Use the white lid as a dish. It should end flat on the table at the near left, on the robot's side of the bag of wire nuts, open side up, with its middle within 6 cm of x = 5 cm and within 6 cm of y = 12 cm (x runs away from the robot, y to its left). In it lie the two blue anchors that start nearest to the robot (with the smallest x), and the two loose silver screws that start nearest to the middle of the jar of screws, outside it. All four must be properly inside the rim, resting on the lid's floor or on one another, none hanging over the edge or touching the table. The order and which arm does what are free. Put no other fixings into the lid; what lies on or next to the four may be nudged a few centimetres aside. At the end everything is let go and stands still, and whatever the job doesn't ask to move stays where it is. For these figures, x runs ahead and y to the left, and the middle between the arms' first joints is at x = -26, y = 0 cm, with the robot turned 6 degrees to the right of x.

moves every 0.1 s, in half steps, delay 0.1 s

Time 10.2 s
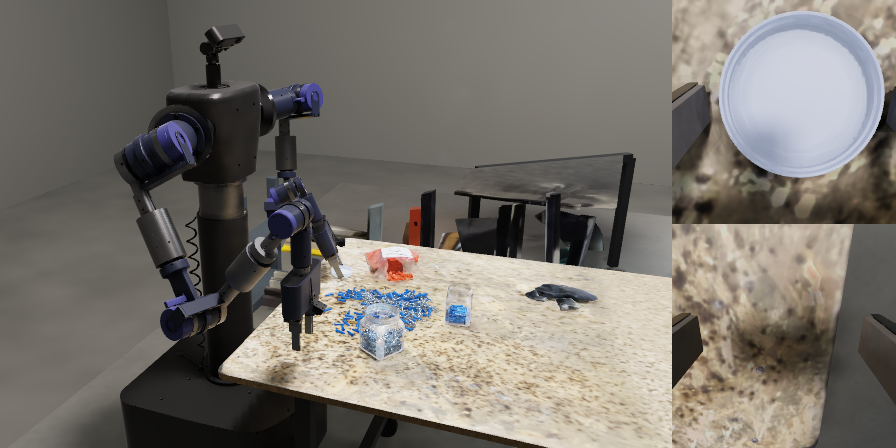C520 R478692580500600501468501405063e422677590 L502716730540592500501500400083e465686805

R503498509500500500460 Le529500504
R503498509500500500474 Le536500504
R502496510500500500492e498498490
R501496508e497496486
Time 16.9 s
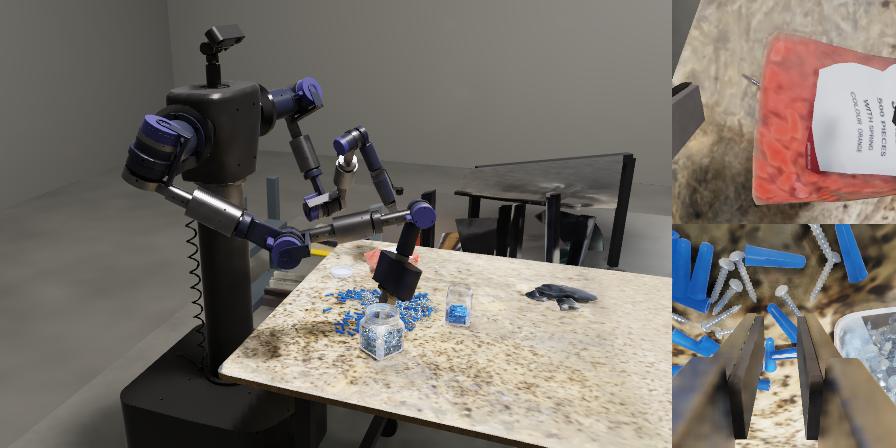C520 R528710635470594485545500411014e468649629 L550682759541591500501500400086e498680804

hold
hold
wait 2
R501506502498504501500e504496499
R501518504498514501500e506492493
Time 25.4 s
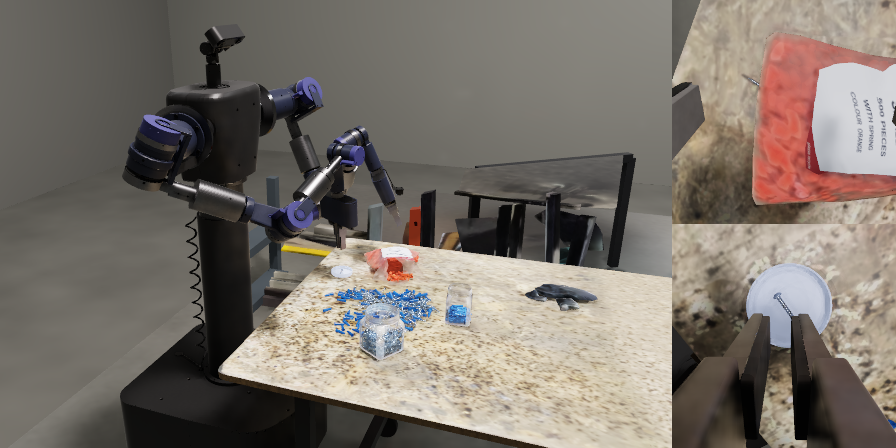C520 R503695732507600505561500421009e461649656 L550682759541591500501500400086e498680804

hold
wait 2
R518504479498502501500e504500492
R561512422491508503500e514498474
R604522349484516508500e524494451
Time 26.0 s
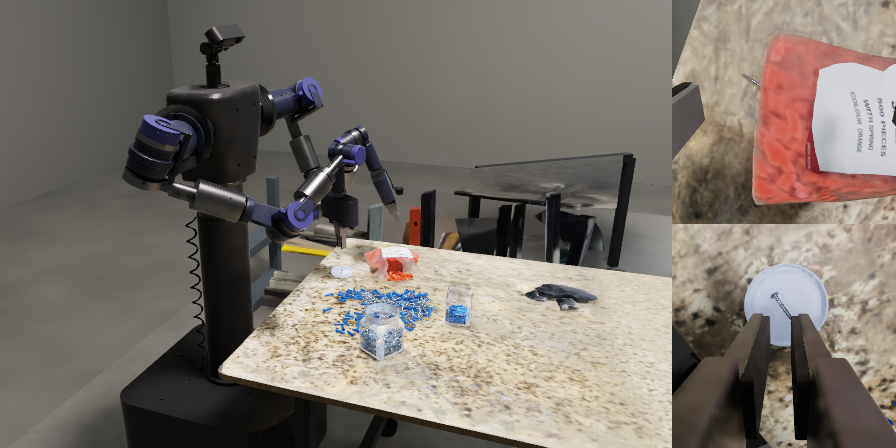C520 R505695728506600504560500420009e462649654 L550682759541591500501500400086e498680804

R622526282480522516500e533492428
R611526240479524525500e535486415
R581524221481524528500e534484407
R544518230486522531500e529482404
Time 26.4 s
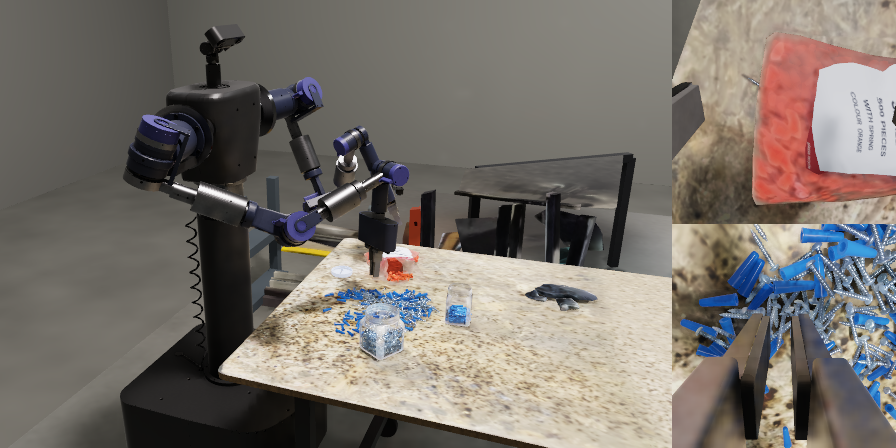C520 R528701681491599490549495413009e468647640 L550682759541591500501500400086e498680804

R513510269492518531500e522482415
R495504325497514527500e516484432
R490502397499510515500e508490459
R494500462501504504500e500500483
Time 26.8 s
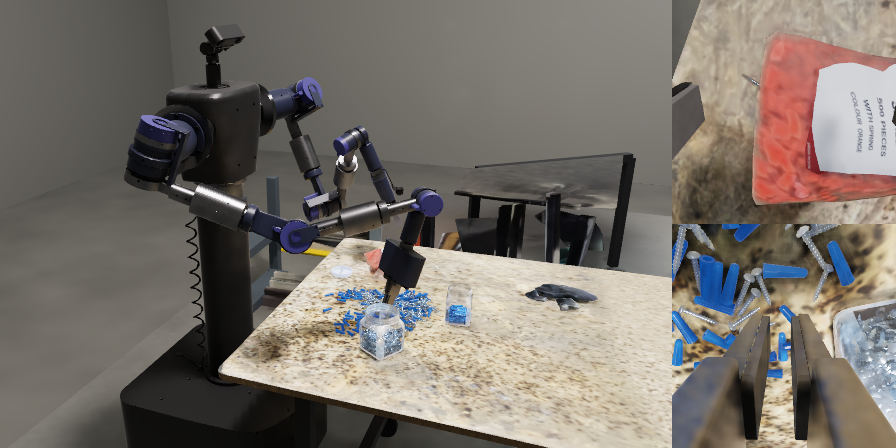C520 R531703636470594486539499408009e472643624 L550682759541591500501500400086e498680804

R500500494
hold
hold
hold
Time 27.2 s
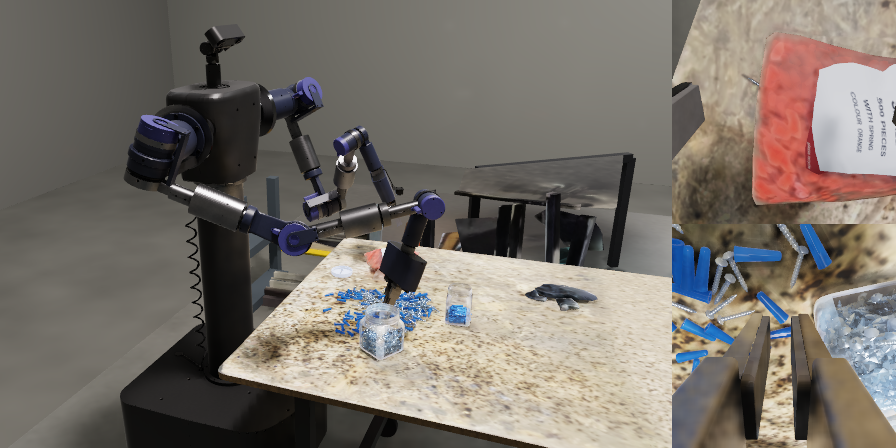C520 R531703634469594487538500407009e472644622 L550682759541591500501500400086e498680804

R495524493e495510498
R489570481498500501500e482528492
R484578480e479532491
R490538489e489516493
R497508497
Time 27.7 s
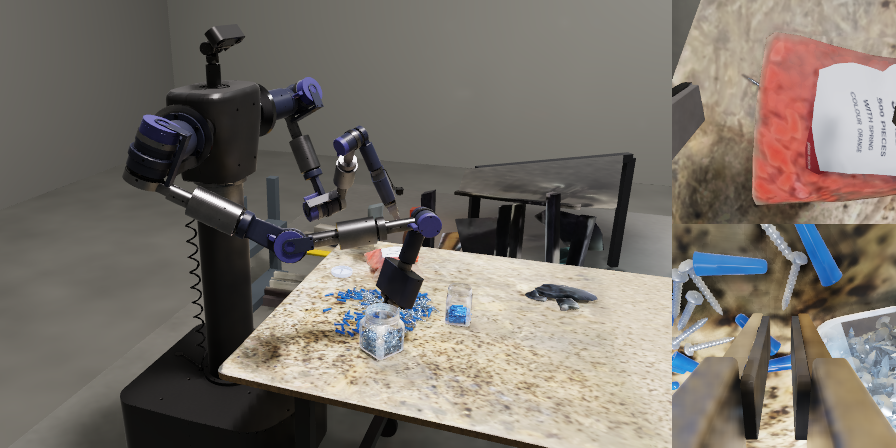C520 R528714631468594486538499407009e469648621 L550682759541591500501500400086e498680804

hold
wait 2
R502502499e501498497
R506506500500502500500e504496492
R506506500e504496492
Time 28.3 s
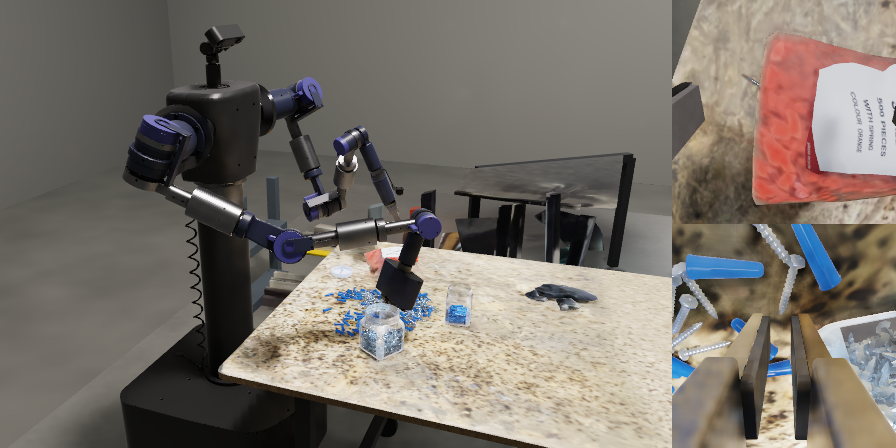C520 R529715631469594486538499408009e469648620 L550682759541591500501500400086e498680804

R504502499e500500496
hold
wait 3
R501502502e498502494
R503504503501500497500e499502492
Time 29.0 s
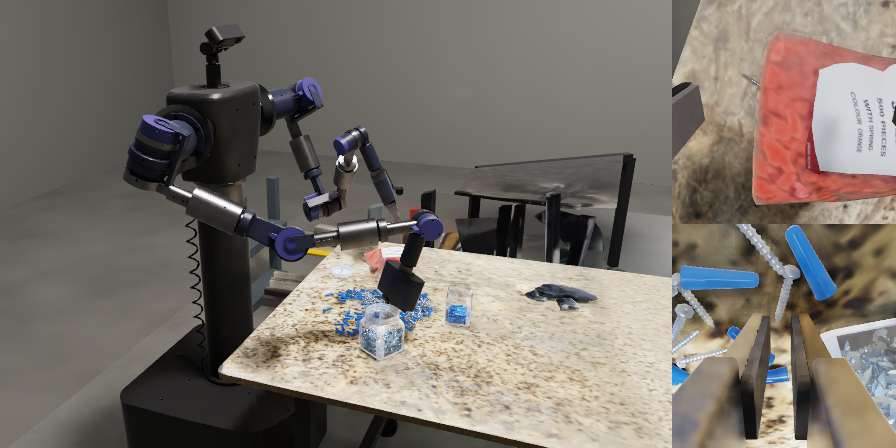C520 R529715631468594487538499407009e470647620 L550682759541591500501500400086e498680804

R505504502e498502490
R503504503e500498496
hold
hold
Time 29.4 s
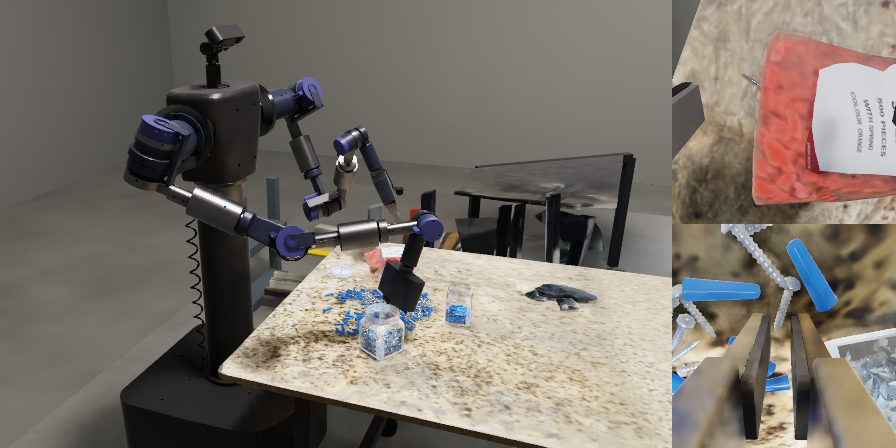C520 R530716631470594487538499407009e470647618 L550682759541591500501500400086e498680804

hold
hold
R498500501500500500491
R500500500500500500491
hold
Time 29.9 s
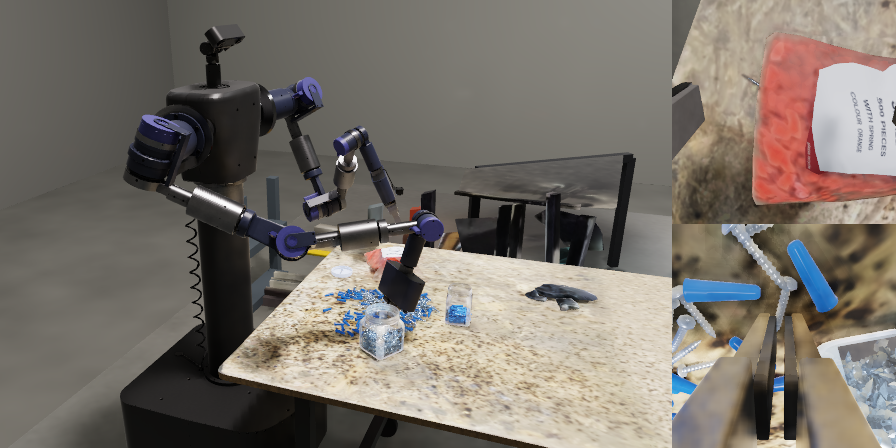C520 R530716631470594487538499407003e470647618 L550682759541591500501500400086e498680804

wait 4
R498488501
R499476503
R501474504
R503474503
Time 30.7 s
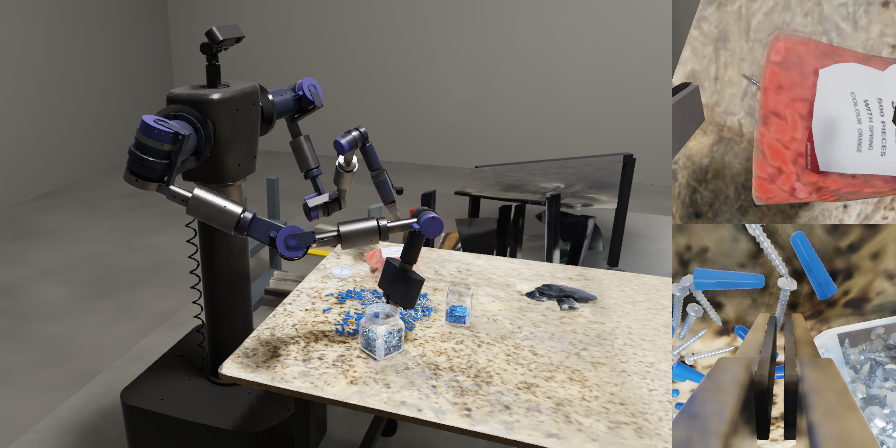C520 R530713632469594487538499407003e471646618 L550682759541591500501500400086e498680804

R501472504
R501482504
R501484504
R500476504e499500513
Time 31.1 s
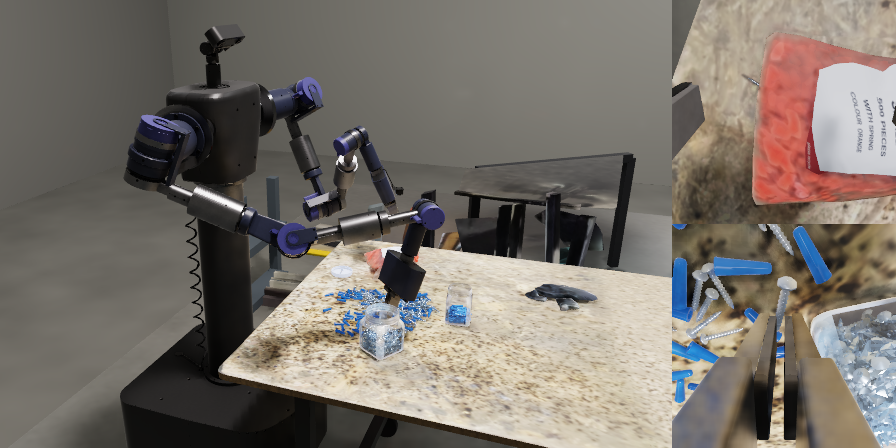C520 R530708632470594487538499407003e472645618 L550682759541591500501500400086e498680804

R501472504e499498515
R502472506
R500474504
R501484502
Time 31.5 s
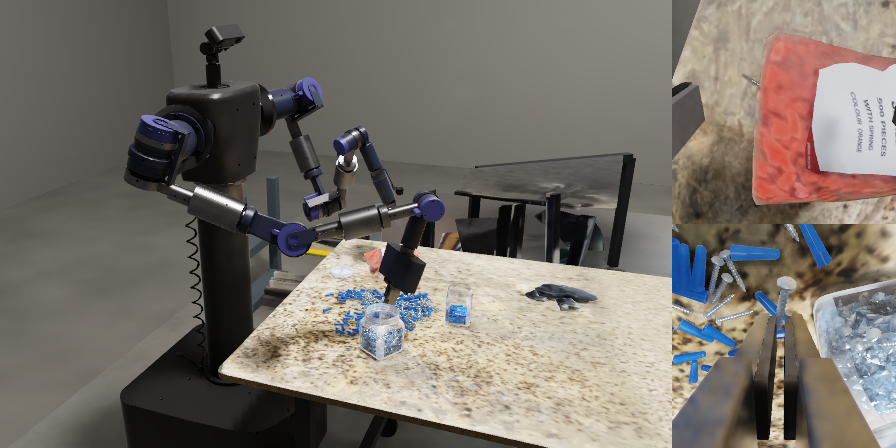C520 R530703633469594488537500407003e472644620 L550682759541591500501500400086e498680804

R501496502
hold
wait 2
R504502522501492497497e498504507
R511508581506474487497e491514529
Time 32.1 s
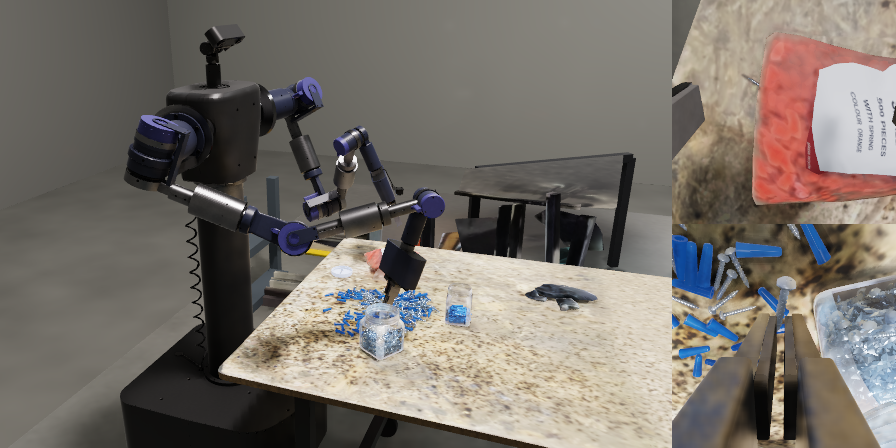C520 R530701634470594487538500408003e472644621 L550682759541591500501500400086e498680804

R510514660511450477497e482526556
R488518734516430473497e475530577
R448514781522420473497e468530586
R404510795523416476497e464528588
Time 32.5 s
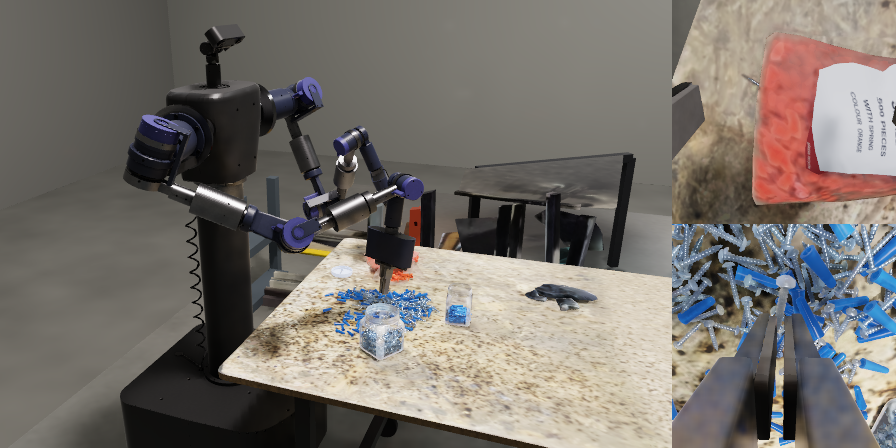C520 R530704673492599488572497430003e469648633 L550682759541591500501500400086e498680804

R372504771524420483497e464522581
R367498713522434490497e470516562
R406496626513460495497e480510537
R462498546504486499497e493504515
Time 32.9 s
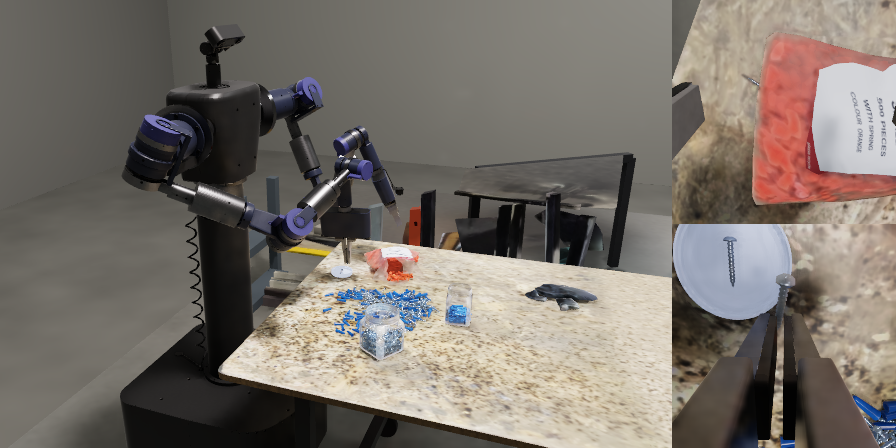C520 R505704724505600505597496476003e462653647 L550682759541591500501500400086e498680804

R492500507
hold
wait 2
R503520501e495508498
R506556498e485520495
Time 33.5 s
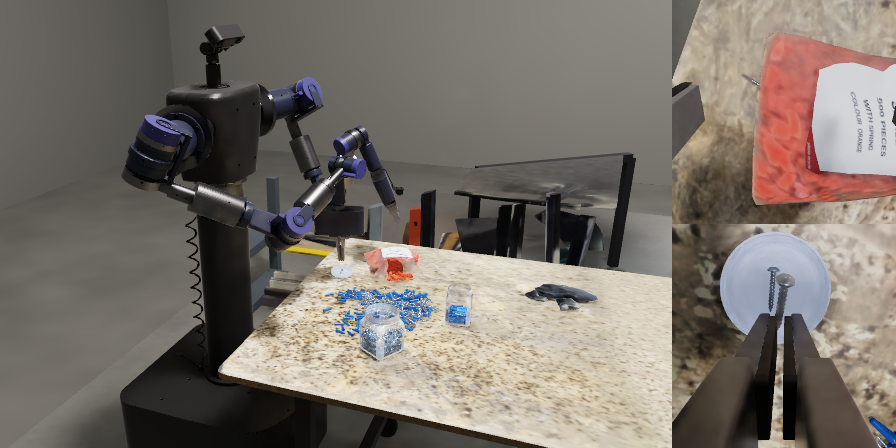C520 R503705727506600506598496479003e461653649 L550682759541591500501500400086e498680804

R503562497499502498497e483522494
R499532498e492510496
R500506500
hold
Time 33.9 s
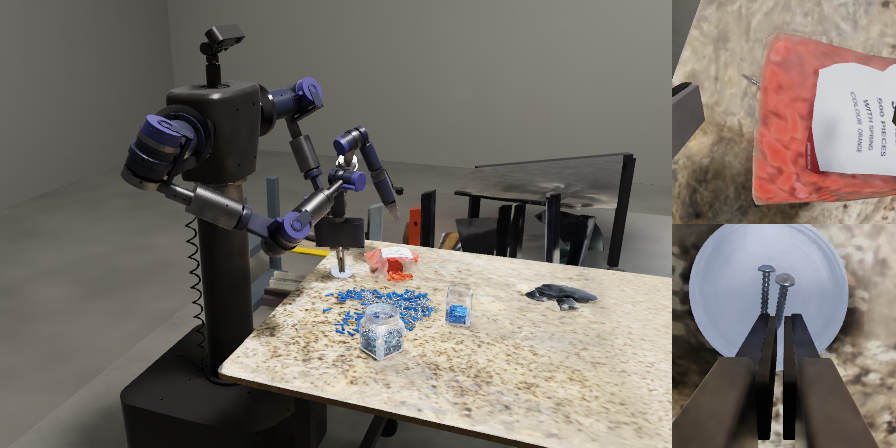C520 R503714727506600505598495479003e459656648 L550682759541591500501500400086e498680804

hold
hold
R500500500500500500518
R500500500500500500518
R500500500500500500507
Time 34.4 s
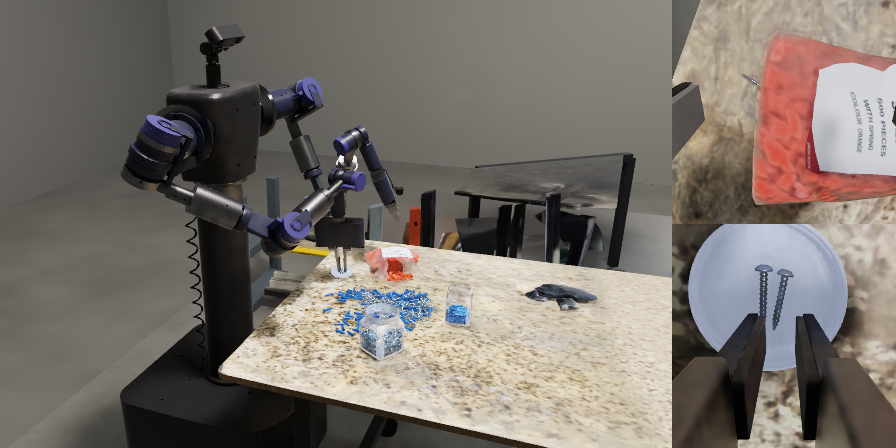C520 R503714727506600505598495479017e459656648 L550682759541591500501500400086e498680804

hold
hold
hold
R500488500
R500476500
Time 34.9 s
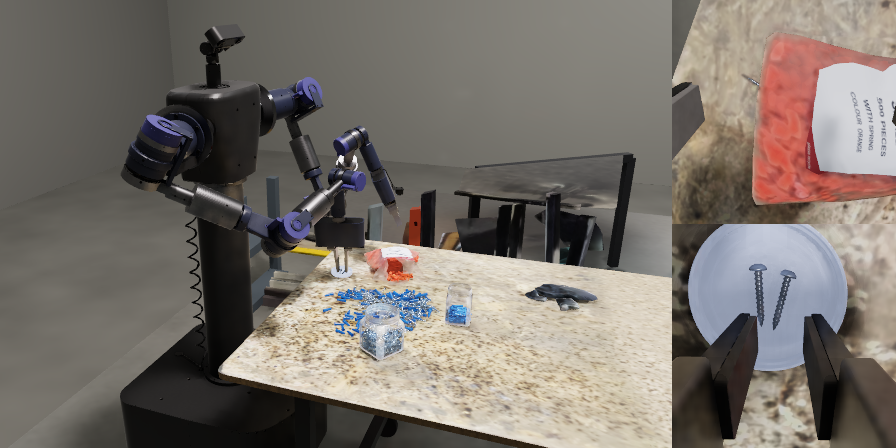C520 R503713727507600505598495479020e459656648 L550682759541591500501500400086e498680804

R500480500
R500492500
hold
hold
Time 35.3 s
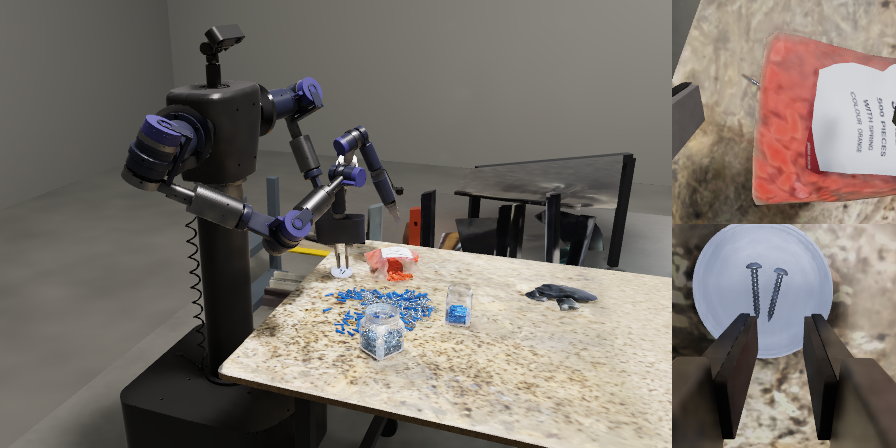C520 R504711727507600505598494479020e459656648 L550682759541591500501500400086e498680804

hold
R498500494501506502500e497504497
R490500478501520504500e488518490
R483498455502540506500e475534479
R477500432501556508500e462546471
R475500413499568509500e453552466
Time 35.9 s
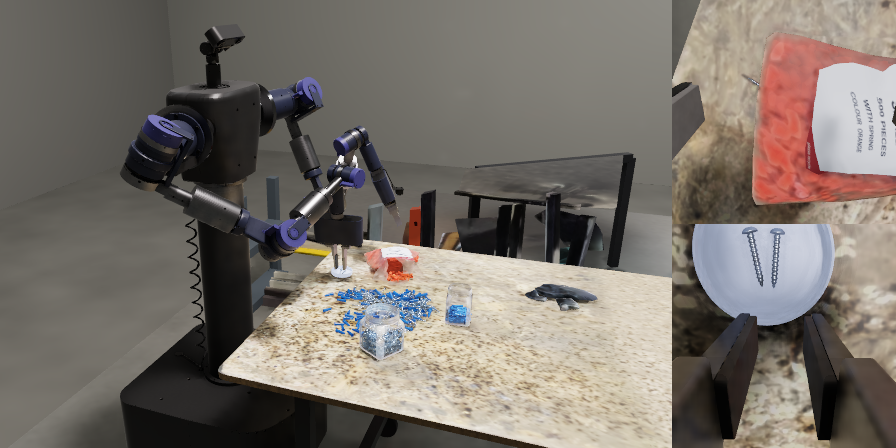C520 R501709720505600505590498457020e456660645 L550682759541591500501500400086e498680804

R472504402498574507500e448554464
R472506395496574506500e446552462
R472508400496568506500e448544468
R475506420498552505500e458534473
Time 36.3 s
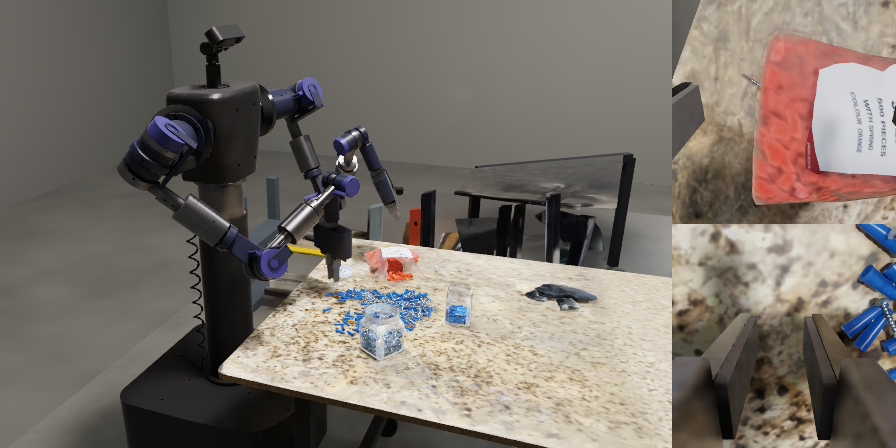C520 R495710699502600502554501416020e446670638 L550682759541591500501500400086e498680804

R483504449497532503500e475520484
R492502479498512501500e490506495
R499502496
hold
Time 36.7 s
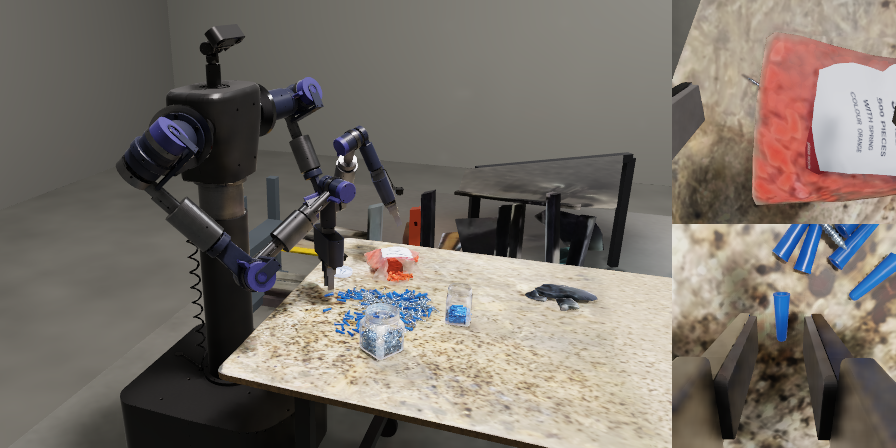C520 R493711690500600500536500407020e440674635 L550682759541591500501500400086e498680804

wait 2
R500512500e497502497
R499534498500498500500e488508492
R499538496e486510492
R499518498e492504496
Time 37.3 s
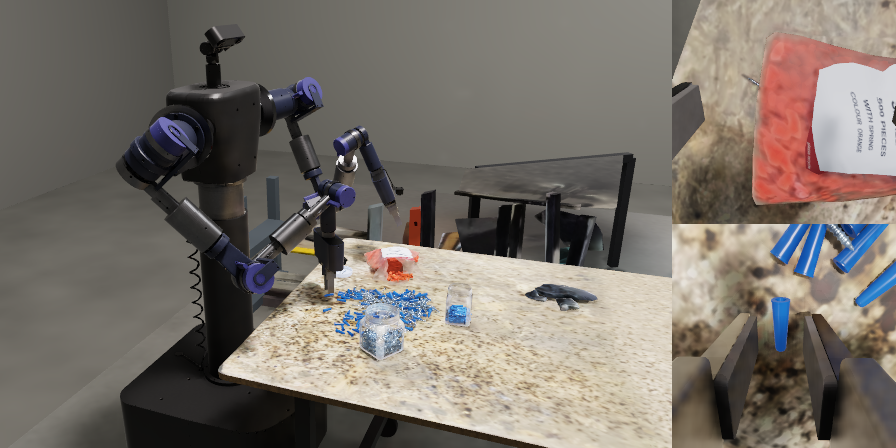C520 R493714690501600500536500407020e439675634 L550682759541591500501500400086e498680804

hold
hold
hold
hold
R500500500500498500479
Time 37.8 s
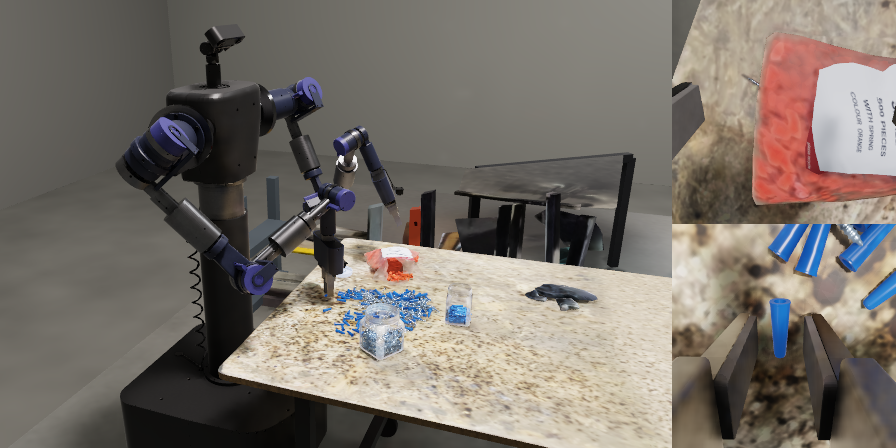C520 R492716689500600500536500407020e438676633 L550682759541591500501500400086e498680804

R500500500500498500479
R500500500500500500493
R500500500500500500493
R500500500500500500493
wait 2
R500488500
R500476500
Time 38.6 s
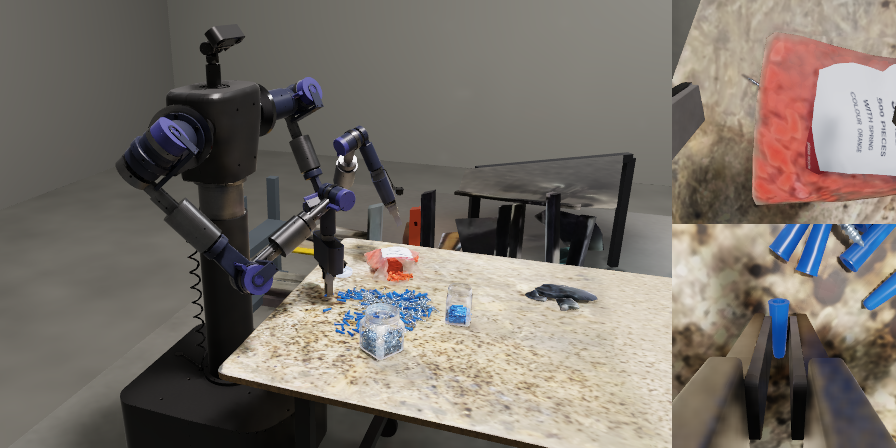C520 R492716689500600500537500407007e439676634 L550682759541591500501500400086e498680804

R500472500
R500472500
R500484500
hold
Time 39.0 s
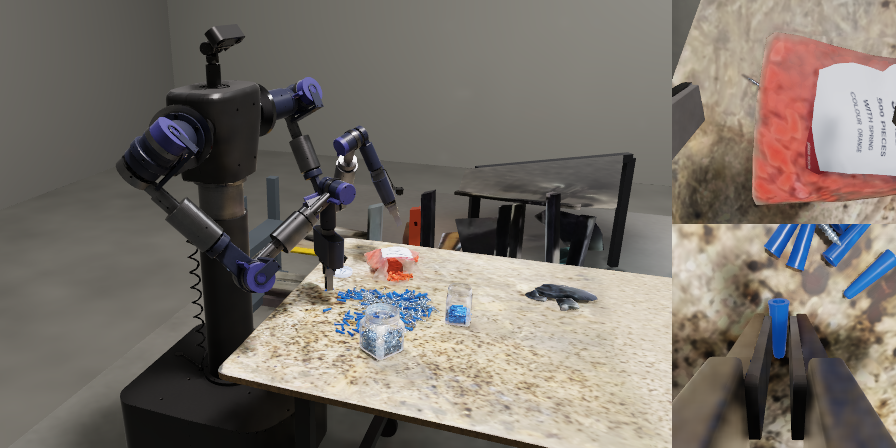C520 R493711689500600499537499407007e440674634 L550682759541591500501500400086e498680804

Re508496493
Re508496493
hold
hold
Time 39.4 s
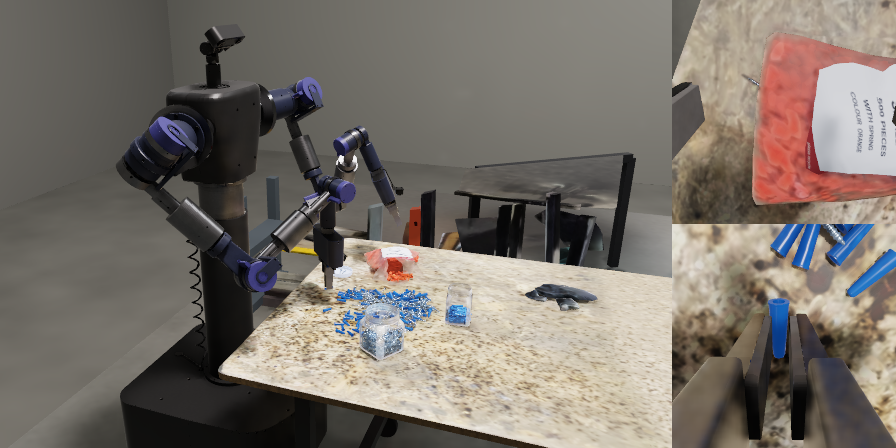C520 R492710689500600500537500407007e442674634 L550682759541591500501500400086e498680804

hold
R505500524502488499493e513490506
R516496584505456496493e539470524
R523494643506426493493e565444544
R522496664505412492493e578426556
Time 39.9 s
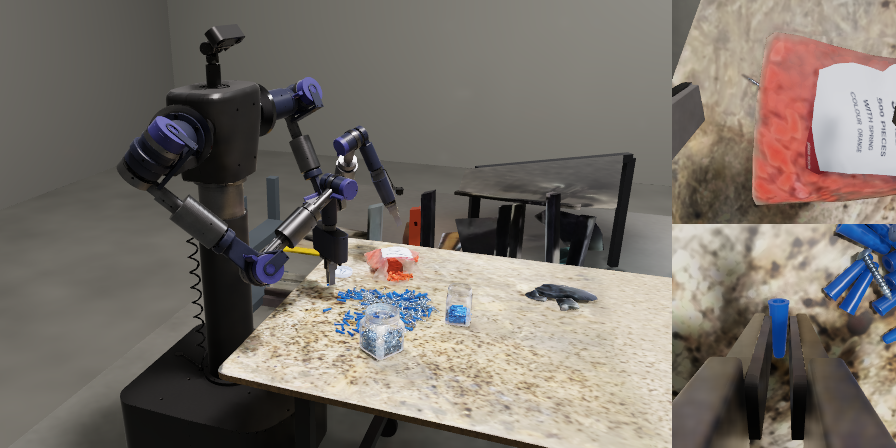C520 R495710701502600502557501418007e447669637 L550682759541591500501500400086e498680804

R522498652503414490493e575418558
R517504615498432490493e558426549
R512498568499460492493e534452530
R508498523499484496493e514480510
